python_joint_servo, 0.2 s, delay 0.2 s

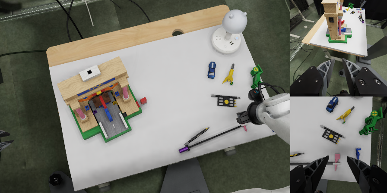R joints -81 -8 34 -86 79 25 2, 292 -478 87, 29 3 -96, 13 -99 0, 51. L joints 61 -19 -44 -78 -26 -1 -65, 389 327 222, 15 -61 -78, -97 -24 0, 21. Camera 83 -37 1230, 31 -8 -95, -26 -96 0
right.servo_j([-1.422, -0.139, 0.602, -1.496, 1.370, 0.430, 0.031])
right.gripper.move(0.051)
left.servo_j([1.063, -0.334, -0.770, -1.354, -0.462, -0.014, -1.136])
left.gripper.move(0.021)

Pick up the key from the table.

right.servo_j([-1.434, -0.160, 0.610, -1.477, 1.354, 0.452, 0.033])
left.gripper.move(0.022)
